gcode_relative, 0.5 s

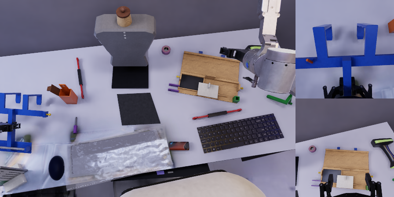R 440 -331 315, 67 -24 -71, -33 -94 0, 70. L 448 493 92, 41 -13 -90, -30 -96 0, 16. Camera 124 29 848, 38 -9 -92, -22 -98 0

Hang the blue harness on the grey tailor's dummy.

T2 G91 G1 X37.0 Y-16.9 Z17.5 A-2.5 B-8.0 C-3.0 S0.0
